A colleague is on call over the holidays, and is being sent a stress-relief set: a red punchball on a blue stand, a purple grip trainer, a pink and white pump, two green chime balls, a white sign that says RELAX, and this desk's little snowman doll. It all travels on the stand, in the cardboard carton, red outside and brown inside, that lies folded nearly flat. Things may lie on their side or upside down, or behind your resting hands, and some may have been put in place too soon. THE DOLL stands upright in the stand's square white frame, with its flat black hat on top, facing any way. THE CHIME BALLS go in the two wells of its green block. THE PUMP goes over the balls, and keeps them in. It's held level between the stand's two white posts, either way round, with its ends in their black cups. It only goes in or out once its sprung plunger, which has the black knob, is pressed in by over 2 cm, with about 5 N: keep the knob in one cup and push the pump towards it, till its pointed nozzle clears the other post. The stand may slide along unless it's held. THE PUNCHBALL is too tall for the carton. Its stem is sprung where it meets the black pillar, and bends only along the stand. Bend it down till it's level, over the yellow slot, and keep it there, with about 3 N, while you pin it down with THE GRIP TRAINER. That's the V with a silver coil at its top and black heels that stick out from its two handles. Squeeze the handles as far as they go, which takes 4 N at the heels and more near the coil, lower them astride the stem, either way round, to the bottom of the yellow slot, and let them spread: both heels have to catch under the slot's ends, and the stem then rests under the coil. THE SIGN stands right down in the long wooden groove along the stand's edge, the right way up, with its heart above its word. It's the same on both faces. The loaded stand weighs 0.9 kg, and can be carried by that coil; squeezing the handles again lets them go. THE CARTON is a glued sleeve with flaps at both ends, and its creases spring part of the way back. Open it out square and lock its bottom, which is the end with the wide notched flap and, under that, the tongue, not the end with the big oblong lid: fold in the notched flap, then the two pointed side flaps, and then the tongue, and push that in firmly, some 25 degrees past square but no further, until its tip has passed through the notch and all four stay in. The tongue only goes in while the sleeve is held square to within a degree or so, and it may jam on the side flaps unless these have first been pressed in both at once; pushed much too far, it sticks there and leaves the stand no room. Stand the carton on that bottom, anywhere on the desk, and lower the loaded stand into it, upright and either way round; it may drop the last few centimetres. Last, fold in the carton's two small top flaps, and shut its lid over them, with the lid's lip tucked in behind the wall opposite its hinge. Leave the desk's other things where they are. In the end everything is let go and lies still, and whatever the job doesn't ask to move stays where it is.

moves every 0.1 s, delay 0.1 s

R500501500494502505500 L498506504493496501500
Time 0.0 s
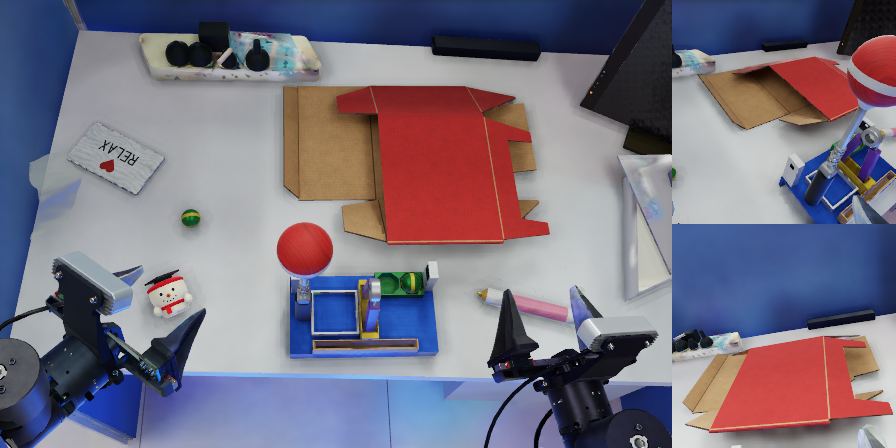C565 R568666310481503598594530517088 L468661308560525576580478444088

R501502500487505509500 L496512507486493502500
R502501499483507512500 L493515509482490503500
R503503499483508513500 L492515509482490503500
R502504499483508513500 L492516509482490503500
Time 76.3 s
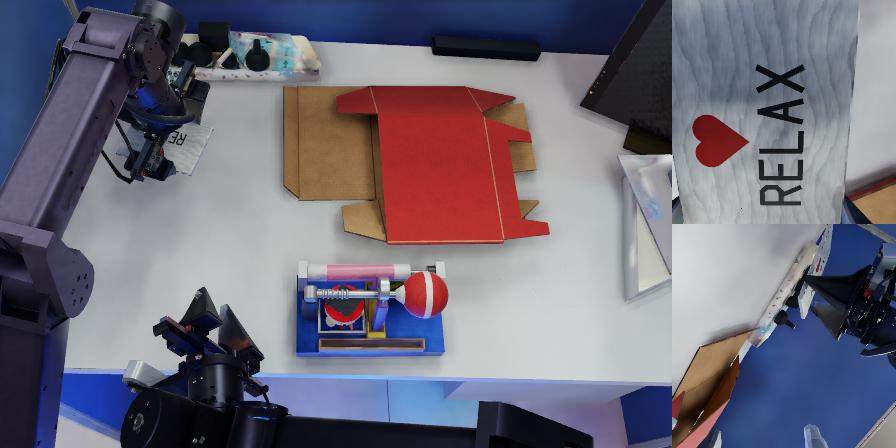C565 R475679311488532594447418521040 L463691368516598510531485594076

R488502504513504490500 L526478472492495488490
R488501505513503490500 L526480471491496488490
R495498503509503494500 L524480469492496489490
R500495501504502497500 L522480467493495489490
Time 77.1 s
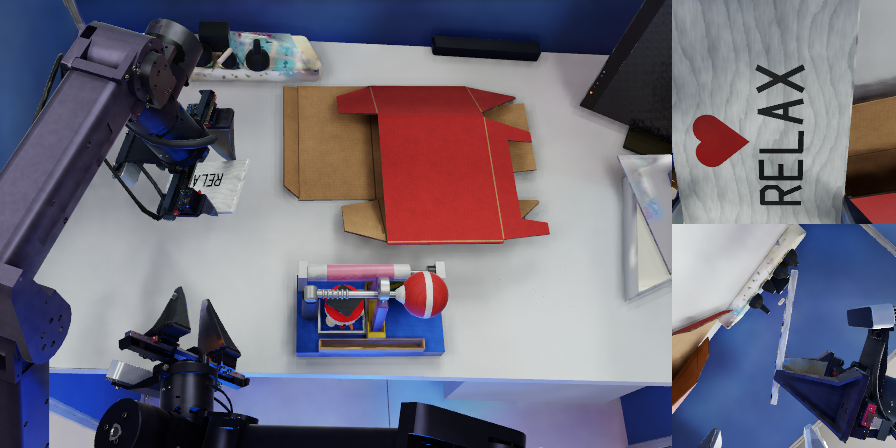C565 R470680312493519598439422511040 L478680346537593496519497598075

R503498500 L511486480498497493490
R502498500 L509489483498498494490
L508491483498498495490
L508490482498498495490
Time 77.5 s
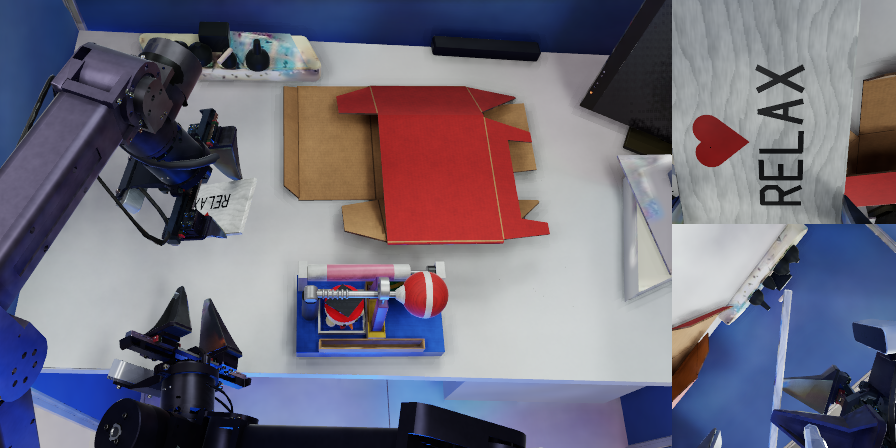C565 R471680312494519598438422511040 L481676338543590494516499599075

L507490485499498495490
L506492489499498495490
L506493491499499496490
L506493491499499496490
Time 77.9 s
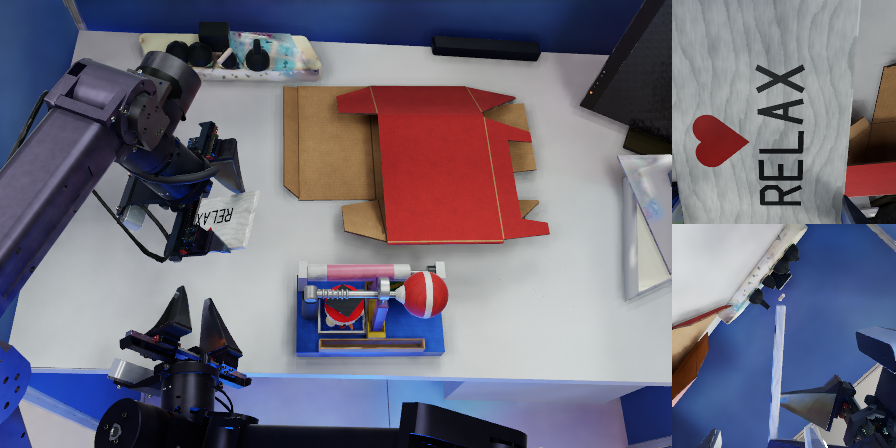C565 R471680312495519598438422511040 L482675333546589493514500599075

L506492491499499496490
L505492491499499496490
L505493492499499496490
L504494494500500497490
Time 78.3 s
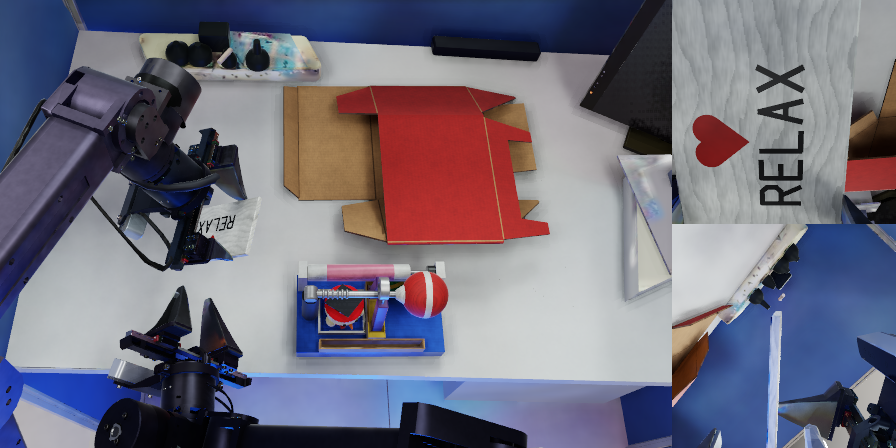C565 R471680312495519598438422511040 L483674330548588493513501599075

L504494497
L504495498
L503495498
L503495499
L503495498
L502496499
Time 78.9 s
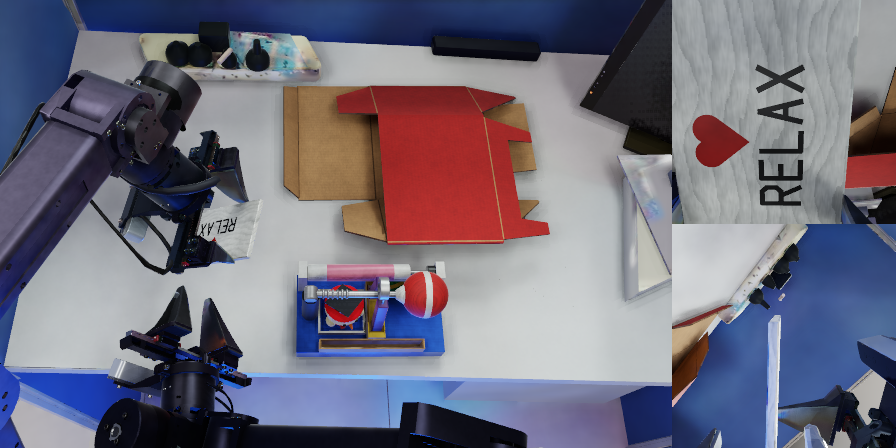C565 R471680312495519598438422511040 L484673329548587493513501599075

L501497499
hold
hold
hold
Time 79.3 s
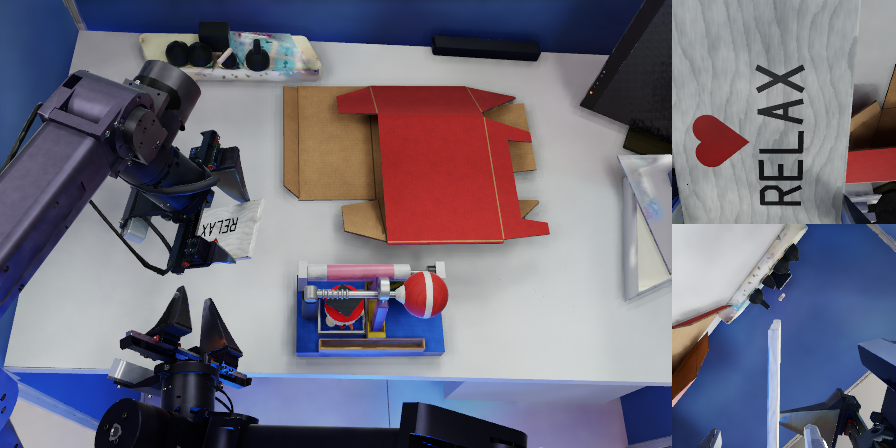C565 R471680312495519598438422511040 L484672329549587493513500599075

hold
R499501511501500501500
R498502520502500502500
R496503522502499502500
R497505516
R495505511
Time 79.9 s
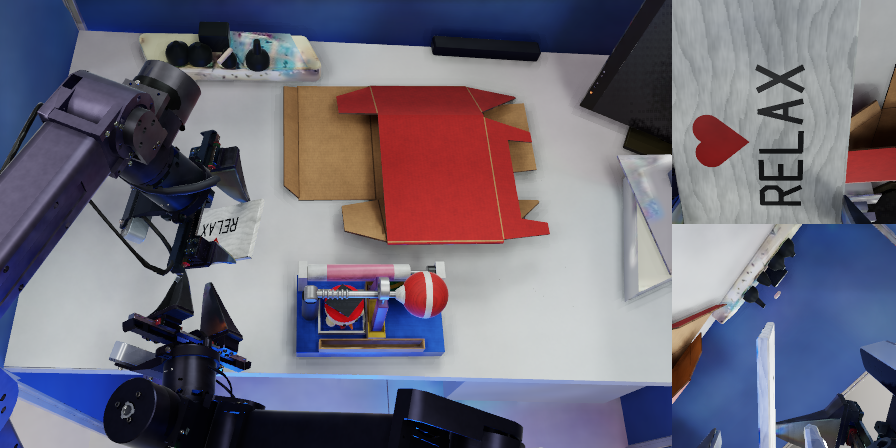C565 R471680319495516599439421510040 L484672329549587493513500599075

R495504511500498501500
R495504510
R496503510
R496503507
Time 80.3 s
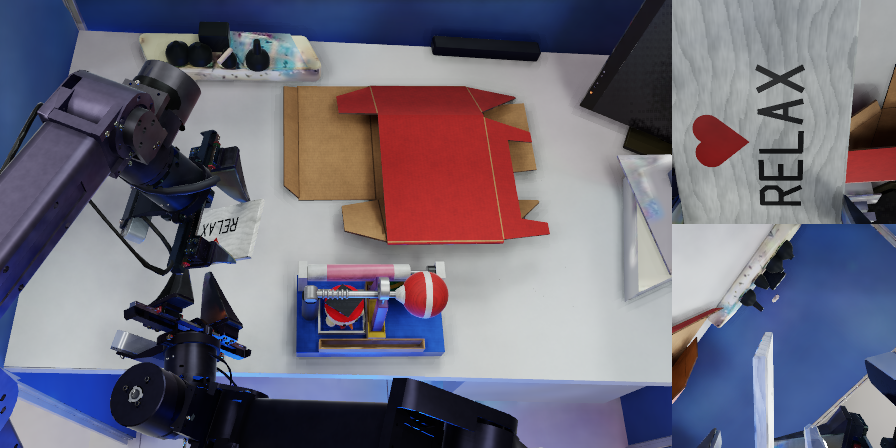C565 R470681322494516599439421509040 L484672329549587493513500599075

R496503506
R496503507
R496503509
R496503507
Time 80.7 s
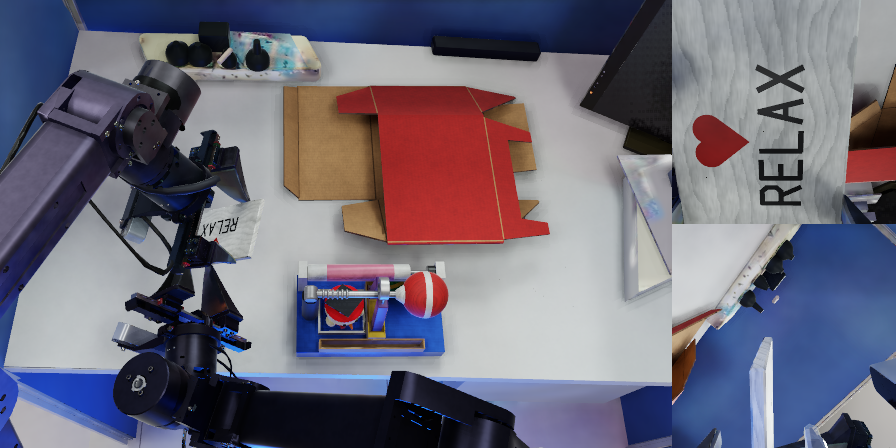C565 R470681324494516599439421509040 L484672329549587493513500599075

R496503504
R496503502
R496502501501499501461
R496502501501499501461
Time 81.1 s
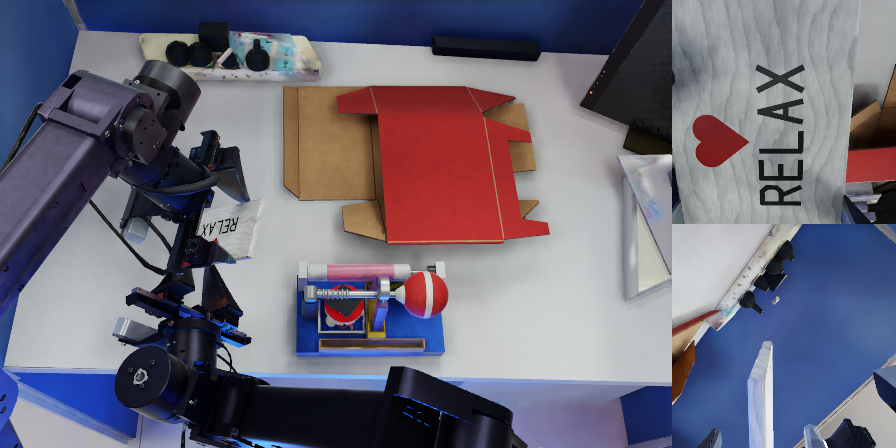C565 R470681325494516599439421509032 L484672329549587493513500599075

R497502501500499501476
R498501500500499501494
R498501500500499501494
R498501500500499501494
hold
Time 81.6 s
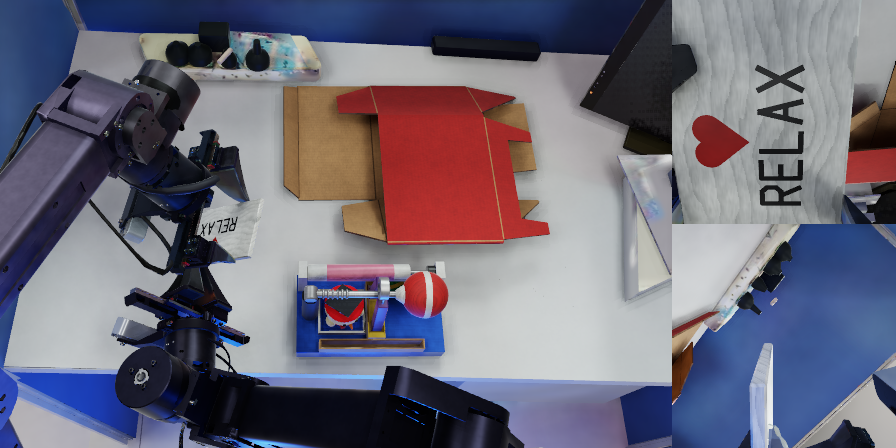C565 R469681325493515599440421508007 L484672329549587493513500599076

hold
hold
hold
L501500500499500499514
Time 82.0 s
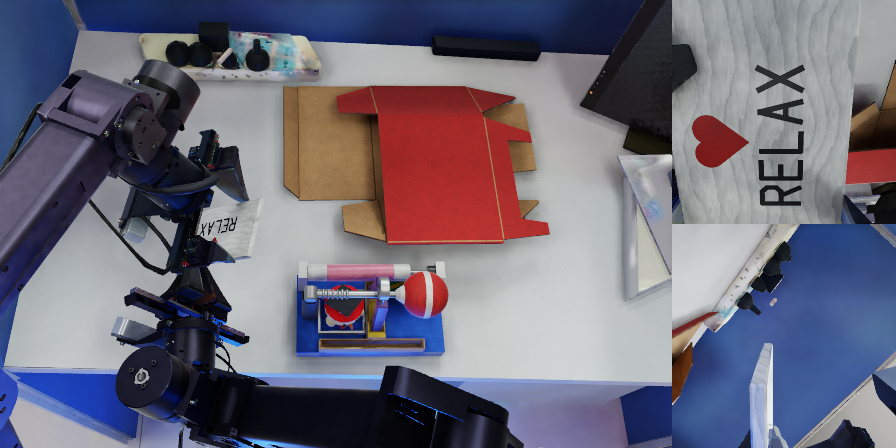C565 R469681325493515599440421508006 L484672329549587493513500599076

L501500500499500499513
L501500500500500500509
R502500500 L498502502
R502500500 L498502502
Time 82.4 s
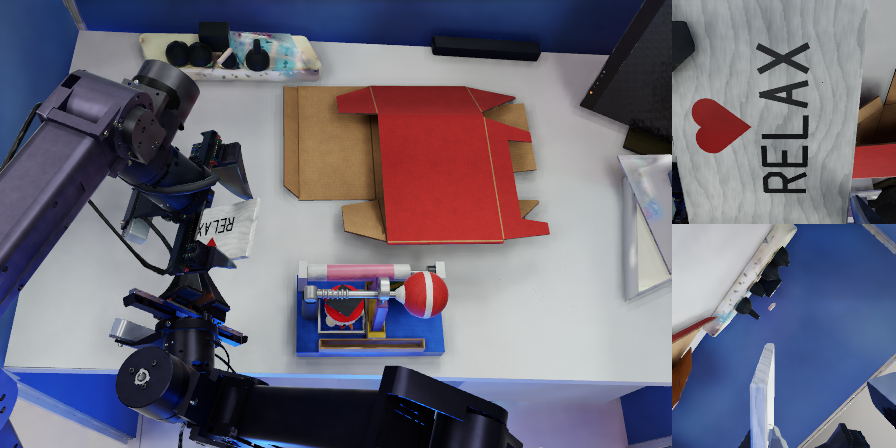C565 R468682325492515598440420507006 L485672328551586492513501599087

R502499500 L499501502
R502499500
L493488503
L486475504501501500500
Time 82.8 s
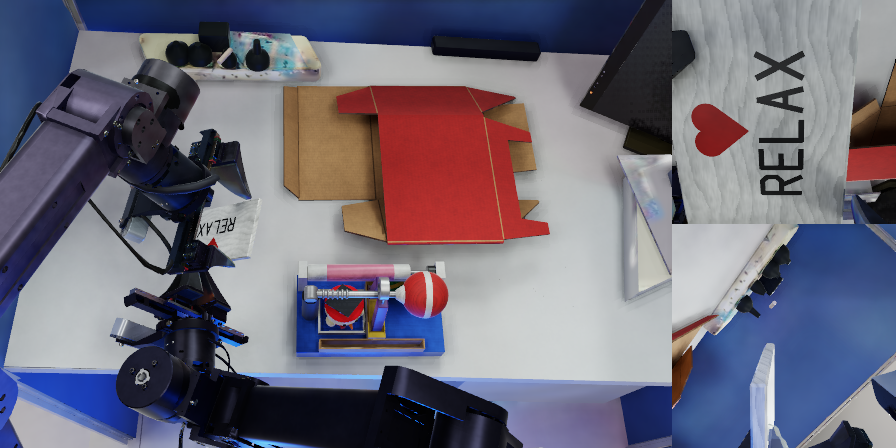C565 R469682325492515599440420508006 L484670329550586493513500599087

L482470503
R505499486497499500494 L493485505503504499496
R509498472494498501494 L505500507507506498500
R511495464493498502494 L512505512510508497500
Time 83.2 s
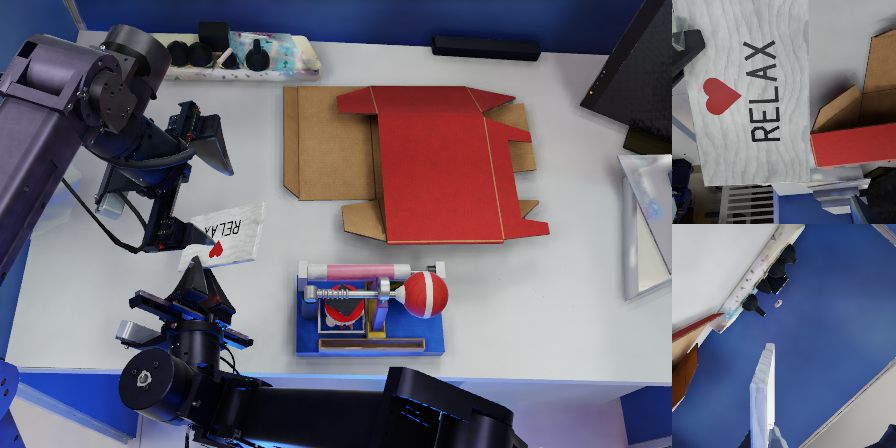C565 R472682322492519598439421510006 L480663332550586496516495599084

R513496463491497504494 L515506514511508496494
R519499467489498504494 L516508515512508496495
R520501467488497504494 L517511514511508496500
R523501469485497504494 L520512517513509496495
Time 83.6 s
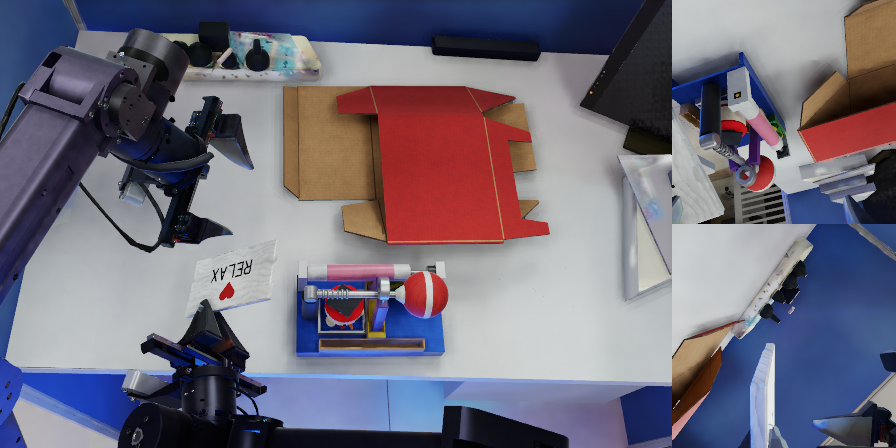C565 R476680309487528595442420516006 L485666336553585503524482595079

R524502469483497504494 L522513519515510495495
R518501477486499504494 L517510515512508496500
R518503482485500504494 L518510516513508496495
R522502484482500504494 L522512519515510495495
